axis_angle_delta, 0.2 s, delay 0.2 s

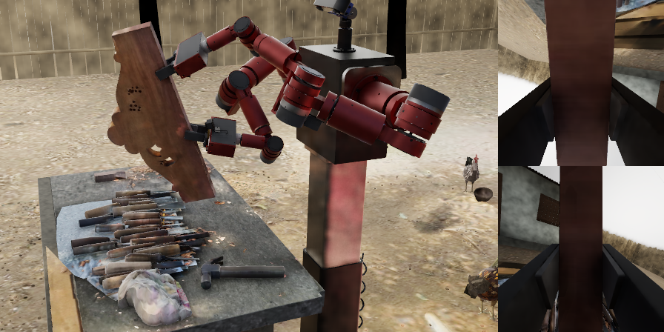R 473 -110 347, 94 -28 18, -32 -90 30, 32. L 557 -74 551, 77 -43 -48, 32 90 -29, 32. Camera 910 1612 876, -33 -88 -34, -94 35 0

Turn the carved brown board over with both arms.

right position: 0.5 1.0 0.5; rotation: 0.67 -0.47 -0.57 4.1; gripper: 4.7
left position: 0.1 -0.6 1.2; rotation: 0.71 -0.46 -0.53 4.1; gripper: 0.0
